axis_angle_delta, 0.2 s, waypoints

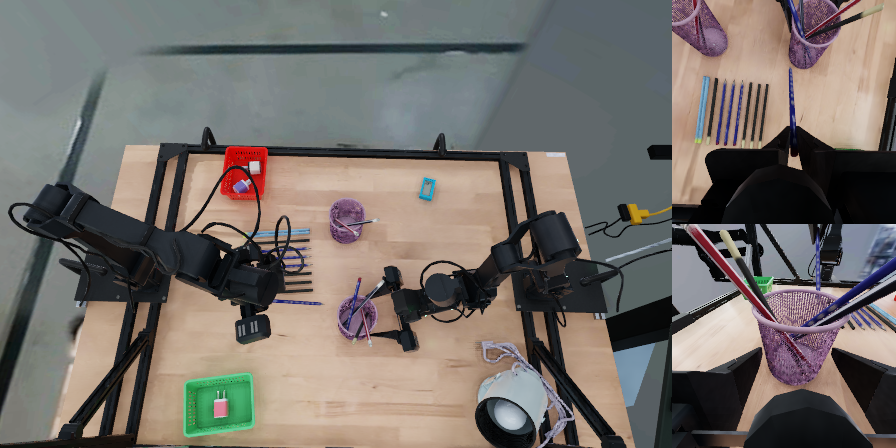R -83 -63 50, -19 91 -36, 98 20 0, 77. L -78 157 154, 0 -35 -94, -98 -20 7, 6. Camera -292 24 1036, 40 -1 -92, 2 -100 2

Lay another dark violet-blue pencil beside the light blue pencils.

right position: 0.0 0.0 0.0; rotation: 0.06 0.88 0.48 0.1; gripper: 3.7
left position: 2.2 1.4 -3.3; rotation: -0.14 -0.65 -0.75 5.3; gripper: 0.0
